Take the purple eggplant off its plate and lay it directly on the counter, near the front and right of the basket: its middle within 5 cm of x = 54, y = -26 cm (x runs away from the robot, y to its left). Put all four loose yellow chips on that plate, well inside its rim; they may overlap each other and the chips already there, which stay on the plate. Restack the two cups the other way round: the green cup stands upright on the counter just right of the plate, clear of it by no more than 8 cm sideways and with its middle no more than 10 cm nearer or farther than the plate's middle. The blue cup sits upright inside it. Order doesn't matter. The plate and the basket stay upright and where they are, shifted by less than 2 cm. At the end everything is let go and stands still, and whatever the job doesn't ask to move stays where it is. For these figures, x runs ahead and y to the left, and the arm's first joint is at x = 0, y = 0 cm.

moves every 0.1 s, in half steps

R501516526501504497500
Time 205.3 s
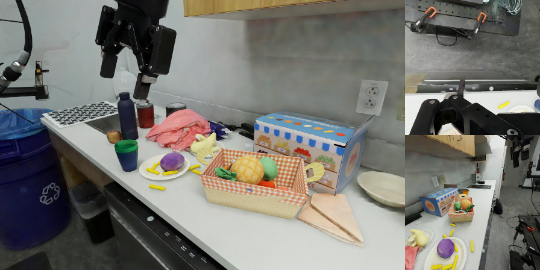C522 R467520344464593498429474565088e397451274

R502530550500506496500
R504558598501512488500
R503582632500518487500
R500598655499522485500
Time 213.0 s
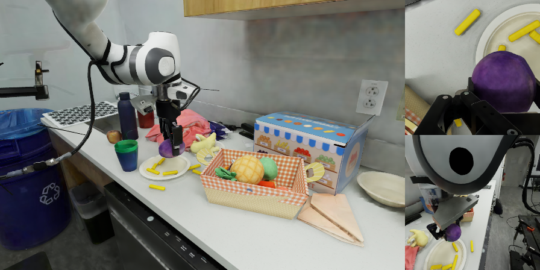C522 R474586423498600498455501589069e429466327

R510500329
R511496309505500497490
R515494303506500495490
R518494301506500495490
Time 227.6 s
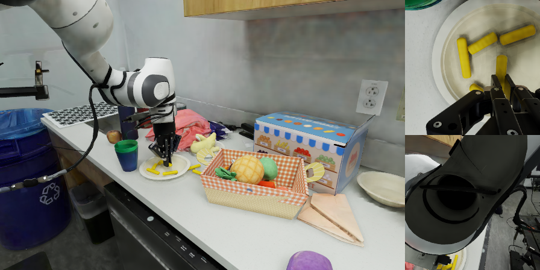C522 R468603435499600500563500577011e427476342

R509526514499506498490
R506514513499506498490
R505510511501506497490
R505508511501506497514
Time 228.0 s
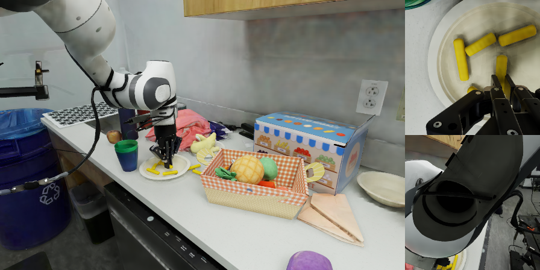C522 R469604435499600500564501577011e428478343

R504508509502506499511
R504508509502506499511
R504508509
R504508509
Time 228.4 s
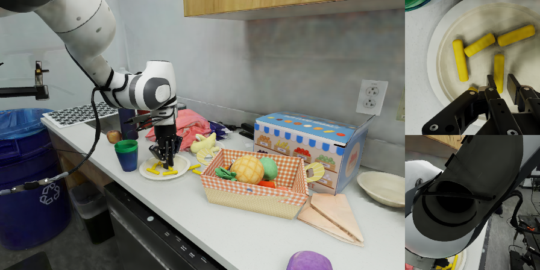C522 R469604436499600500565501576022e428478343

R504508509
R503506507
R503504505
hold
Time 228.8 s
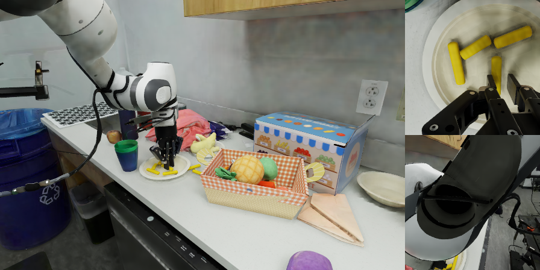C522 R469605437500600500566500575022e428479344

hold
hold
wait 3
R501482497
R501466497
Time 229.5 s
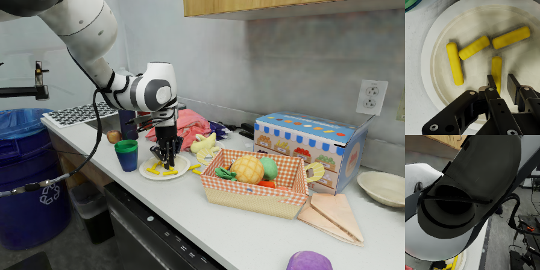C522 R469605437500600501566500575022e428479343

R514442491498496501500
R527424483
R567434459496488500508
R605452441496482500508
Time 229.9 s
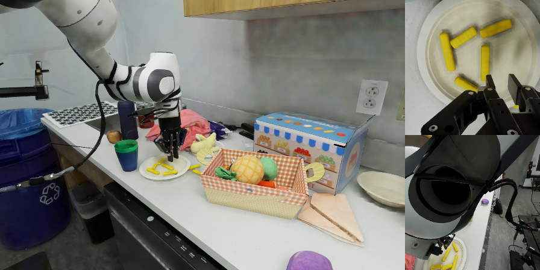C522 R475597437501600502565498576027e429477341

R622480431494480501506
R626500429495478503500
R581520451493484503500
R536534474495488504500
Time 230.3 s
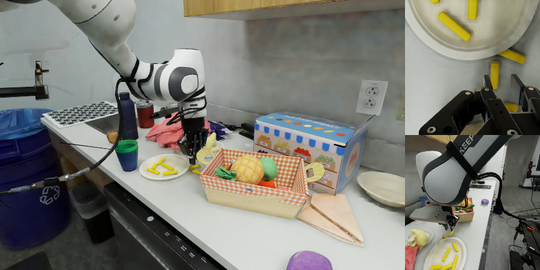C522 R493597428502600502559497580030e435477338

R501530493495492504500
R488522503495492504500
R490510507497494504500
R492502506499494503500
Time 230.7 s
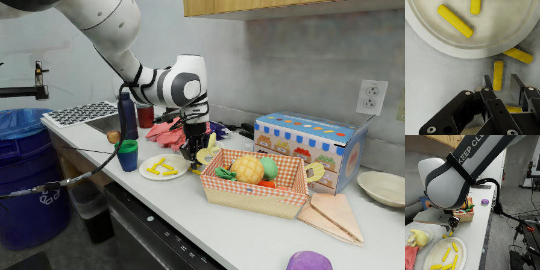C522 R494600427501600500558499581030e436478339

R495498503
R494498501
R494500501
R493500499
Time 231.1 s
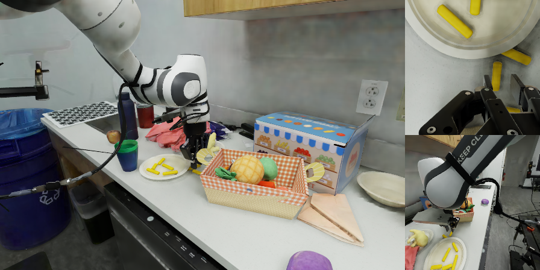C522 R493600428501600501557499582030e436479339

R495500498
R496500497
hold
hold
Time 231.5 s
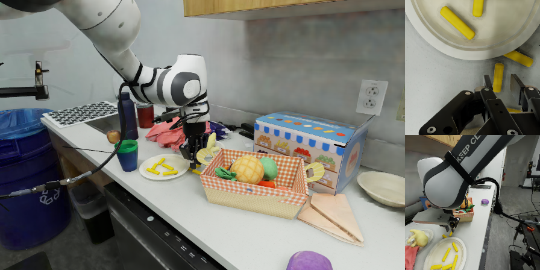C522 R493600428500600500556500583030e436479339

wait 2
R504512500500506500500
R508524498500512500500
R509534500500512500500
R511542499499510498500
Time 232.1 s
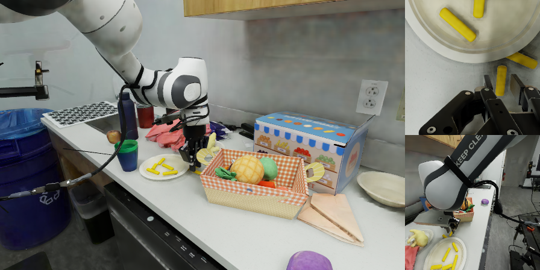C522 R492603427498600499558502581030e436480340

R512534501501508497500
R512526503503506496500
R514514507505506496500
R514506507504506494500
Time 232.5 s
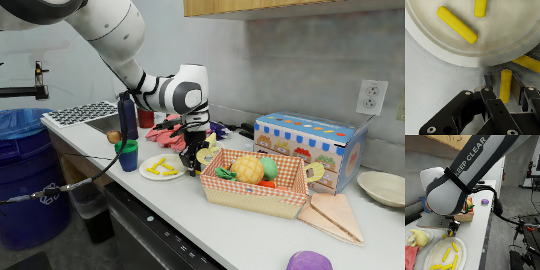C522 R492607427498600498559503581030e437482342

R514502507504506494500
R512500506504506494500
R512500506504504494500
R511502504504504494500
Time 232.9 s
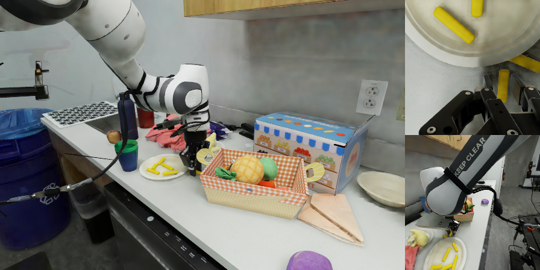C522 R493607428498600499560502580030e437482342

R510502502503504496500
R506502499
hold
hold
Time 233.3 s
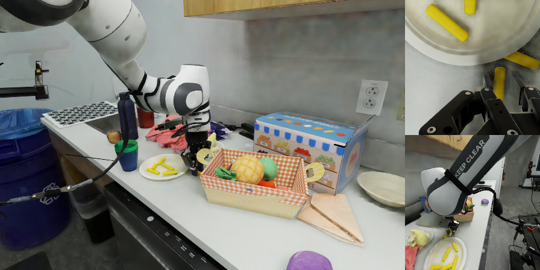C522 R494607428499600500561500579030e437482342

hold
R498500496
R498500496
R498500496
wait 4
R499498498499500498470
R499498498499500498470
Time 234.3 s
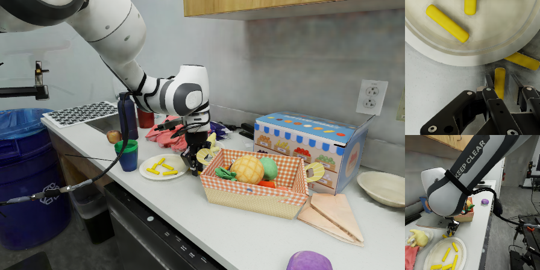C522 R494607428500600500561500579022e437482342

R498500496500500500473
R497500495500500500483
R497486495500500500489
R498474496500500500489
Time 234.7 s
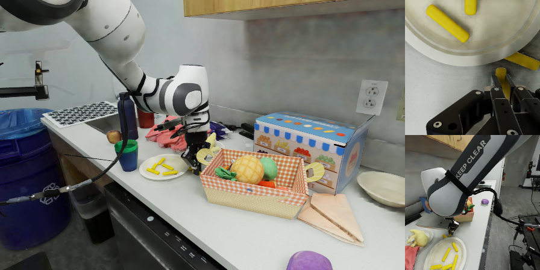C522 R494607428500600500561500579011e437482342

R498452496500500500489
R499432498
R497432495
R494440492
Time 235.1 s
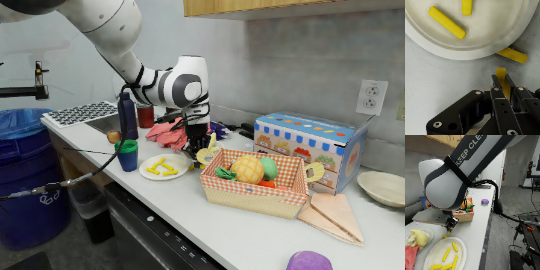C522 R495600429501600502561498579011e436479340

R493462490
R493480490
R494490492495500503490
R494494492495500503490
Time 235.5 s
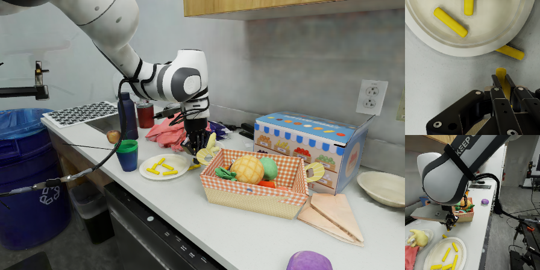C522 R494597428501600502561498579011e435477339

R495494494
R498492496
R500492500
R501494502
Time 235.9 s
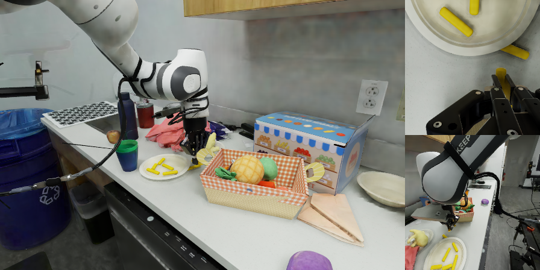C522 R493596427500600500561500579011e435477338

R502496504
R503500505
R502502504
R504502503
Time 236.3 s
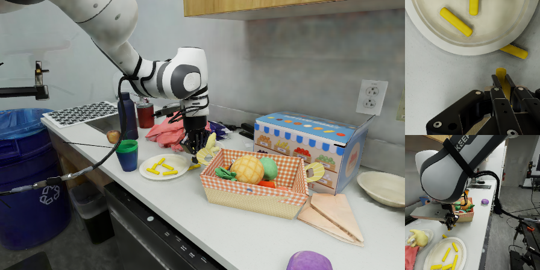C522 R494595427500600500561500579011e435477338

R504504503
R502504504
R502504504
R501504502
R501504502
R484506517500496500490
R466508532500492500490
R429510560500484500490
R401510585501478502490
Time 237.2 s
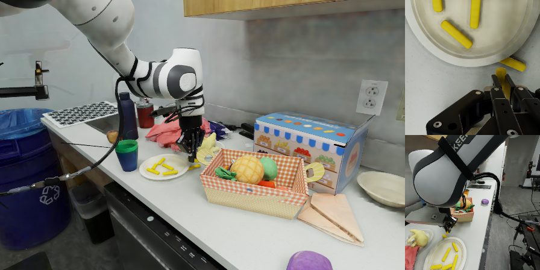C522 R488596432500600500557500582011e433478340

R387514593501476502490
R390516594501478502490
R423530570500484500490
R452542549500488500490
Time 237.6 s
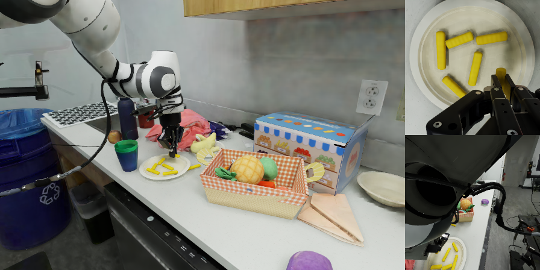C522 R471599444500600500548500588011e429482346

R482544526500494500490
R498542514
R505530511
R505520511
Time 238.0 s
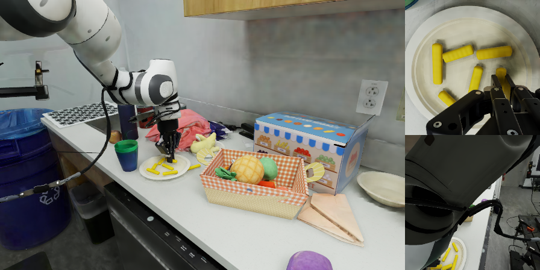C522 R470605446500600497546502589011e428485349

R505510511
R505504511
R504502509507500501514
R504502509507500501511
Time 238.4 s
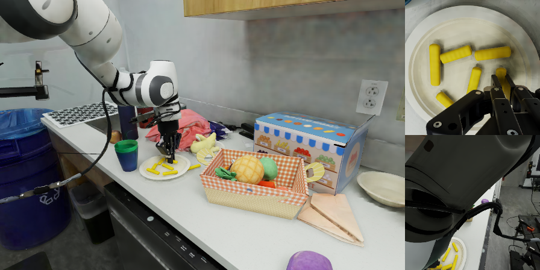C522 R470605446501600498546502589015e429486349

R503504507505500502511
R500504504
R498504501
R496502502
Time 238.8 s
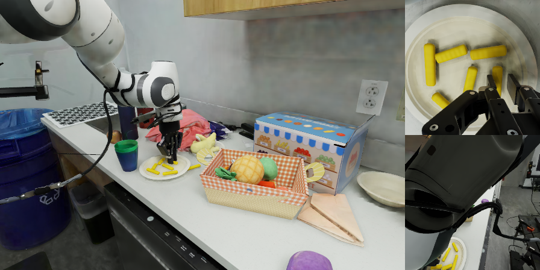C522 R471606447500600500547500588022e430486349

hold
hold
hold
hold
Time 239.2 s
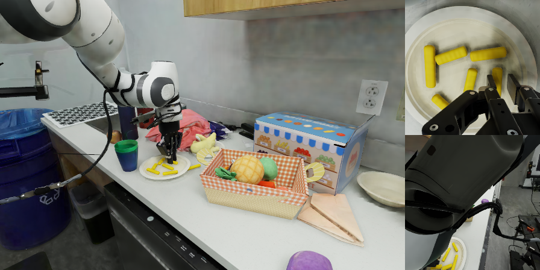C522 R470606447500600500546500589022e430486349

hold
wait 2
R501484497
R501468497500498500500
R510444493500486500500
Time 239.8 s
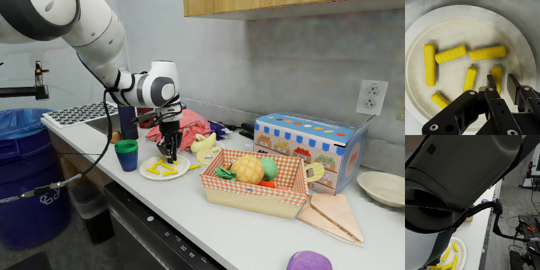C522 R471605447500600500545500589022e430486349

R521424488500474500500
R546432476498444501508
R568448461496418500508
R586468453494396501506
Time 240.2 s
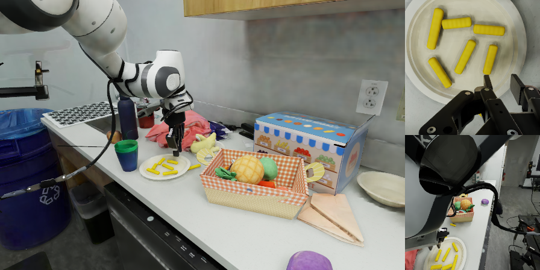C522 R478597446500600503517497599030e432483345

R598482449493384499500
R593494454493386499500
R586502462495392498500
R553518477496426500500
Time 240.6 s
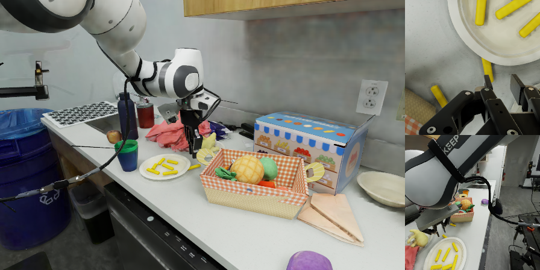C522 R492596439500600502463498593030e440483341

R526532490494458501500
R507528501496480500500
R501518506495490498500
R502506508496494497500
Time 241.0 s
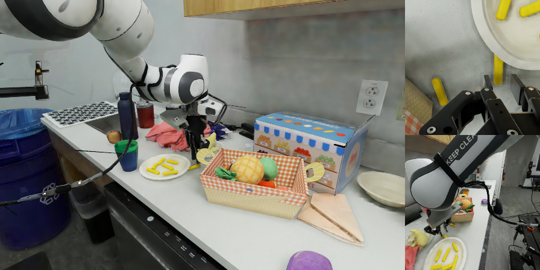C522 R493601438498600501451498587030e442485341

R508498507
R510496506
R509496505
R506498504
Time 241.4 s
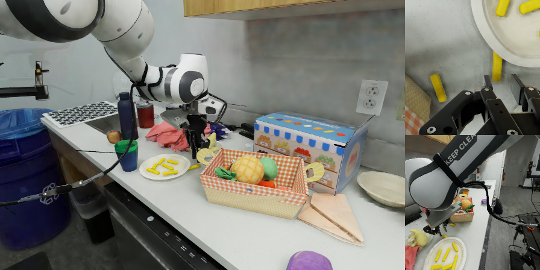C522 R494600438499600502450498586030e442486341

hold
hold
hold
hold
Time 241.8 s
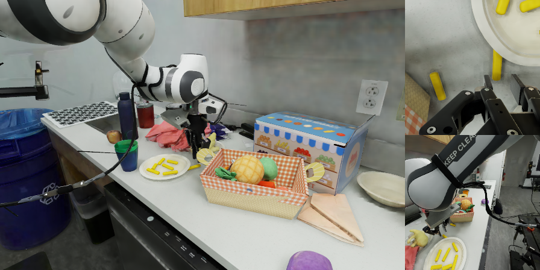C522 R494600439500600500449499586030e443486342

hold
hold
hold
hold
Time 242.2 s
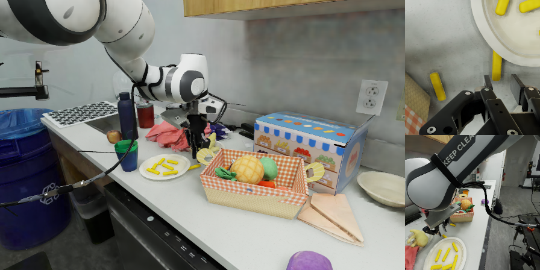C522 R494600439499600500450500586030e443486342

hold
hold
R499512498
R499522498
R499534498
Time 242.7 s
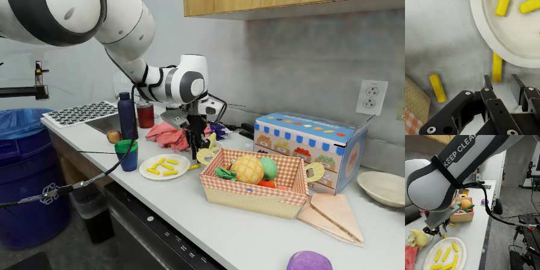C522 R494601438499600500450500587030e443487342

R500542500
R504536503
R505528506
R507516510
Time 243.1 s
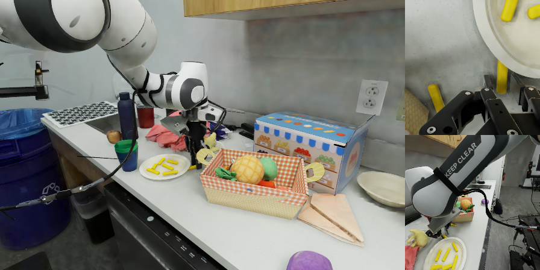C522 R493606437498600498450501587030e443489343

R508508512505502497500
R508502512505502497500
R508502512505500497500
R507502510505500497500
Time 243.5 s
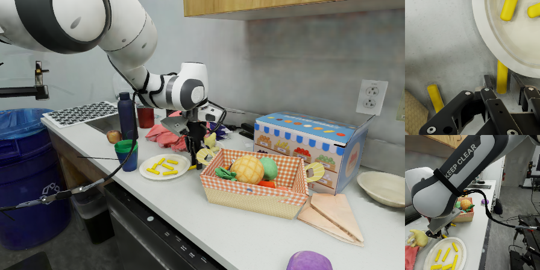C522 R493606437498600498450501587030e443489344

R507504510
R506504508
R503504505
hold
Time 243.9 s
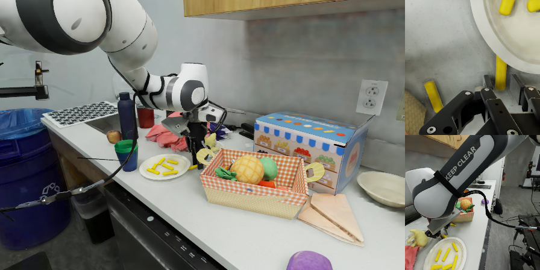C522 R494607439500600500451500587030e443489344

hold
hold
hold
hold
R499500498500500500470
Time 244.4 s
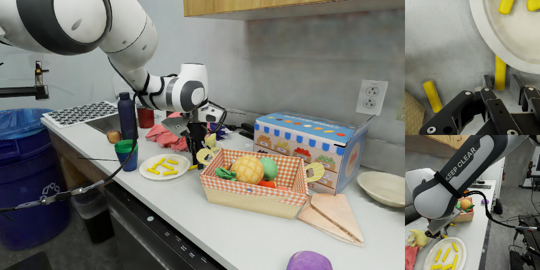C522 R494607439500600500450500587029e443489344

R499500498500500500470
R499500498500500500473
R498502496500500500483
R513500494500500500489
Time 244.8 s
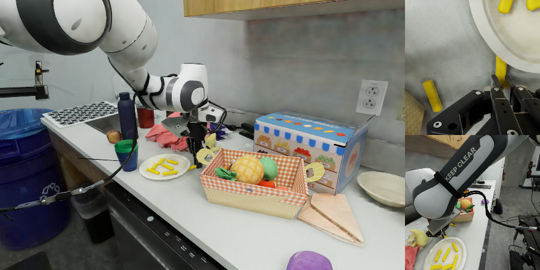C522 R494607439500600500450500587011e443489344

R527498492500500500489
R531498492500500500489
R532498494
R521486499
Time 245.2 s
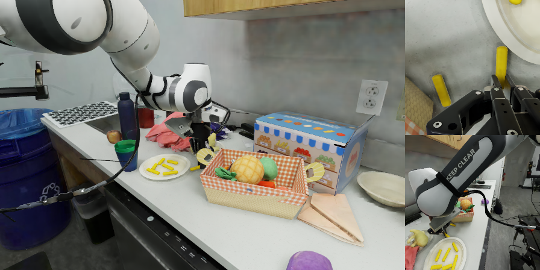C522 R498607437501600500451501587011e444489343

R512472503
R501452506
R493436503
R486436498498498505490
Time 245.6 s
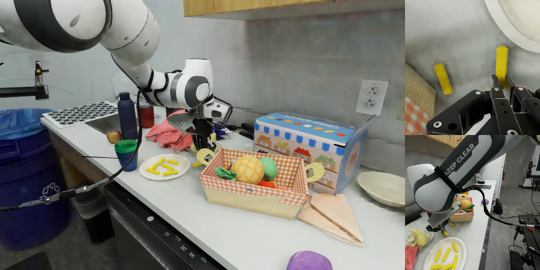C522 R500602439502600501452500587011e444489343

R479440497496498506490
R478458495496496506490
R481474493496496506490
R483486492496498506490
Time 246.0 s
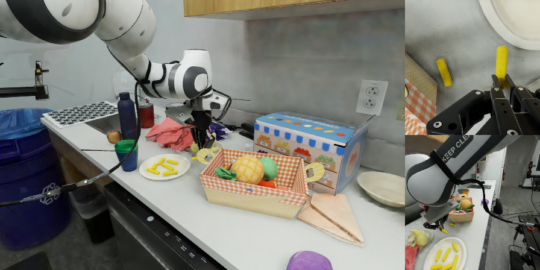C522 R499597439502600501451500587011e443486342

R485490492496498506490
R487490491496498506490
R488490493496498506490
R488490494
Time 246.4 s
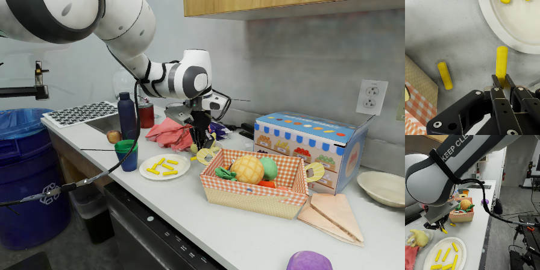C522 R498597438501600500451500587011e442486342

R494490496
R497492499
R502496499
hold
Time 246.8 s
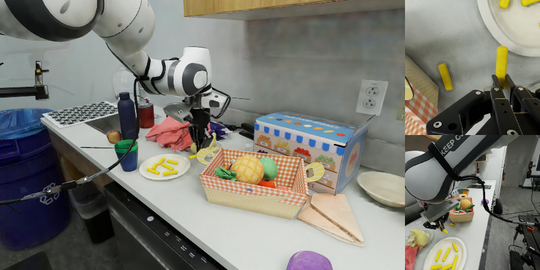C522 R497596438500600500450500587011e442485341

hold
hold
R501504502
R499504503
R501504502
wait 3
R486504502500520500490
R472502502500540500490
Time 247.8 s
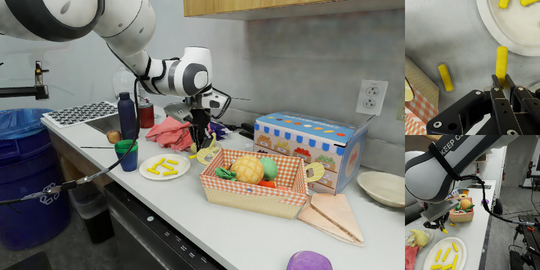C522 R497596438499600500454500589011e442485341

R444502502499578498490
R420500500498608496490
R406498498498626496490
R403492495499632494490
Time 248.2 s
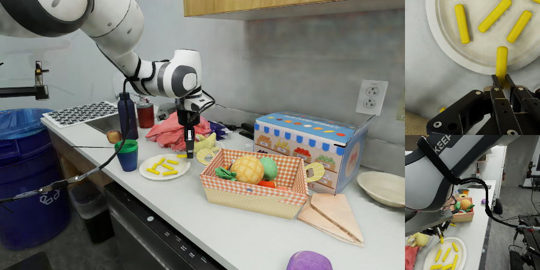C522 R485597440497600499502501600011e437484344

R422502490501614493490
R440514486501594493490
R467526482504562494490
R488532484504540494490
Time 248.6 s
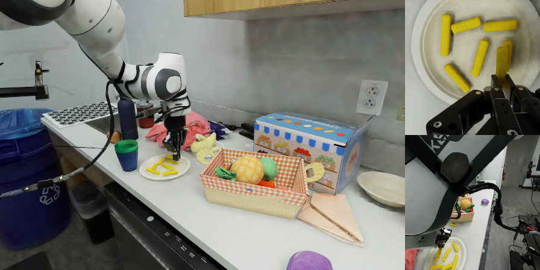C522 R475600440498600498543502590011e431482345

R501524484504522494490
R506516488505514496490
R505508496505508496490
R504504498505506496490
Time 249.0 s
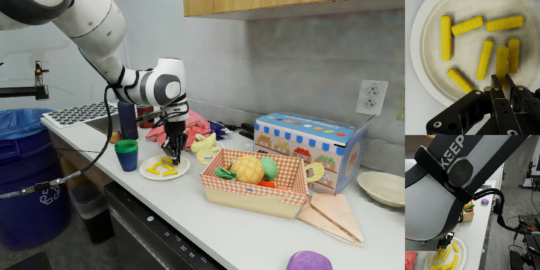C522 R475603439498600498548502588011e430482345

R503502501503506496514
R503502501503506496511
R503502501503506496511
R503502501502504495500
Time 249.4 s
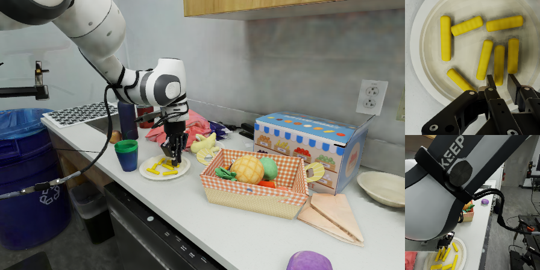C522 R475603439498600499549502587023e430482345

R503502501502504495500
hold
hold
hold
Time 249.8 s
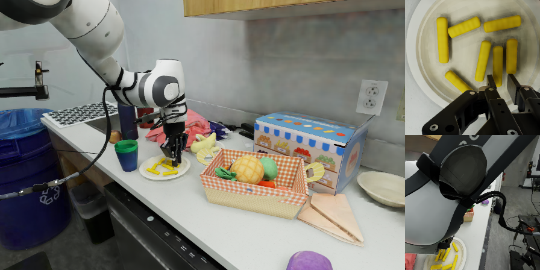C522 R475604439500600499551501586022e429482345

R501496497
R501496497
R501496497
R499496498
R499496498
R499496498
hold
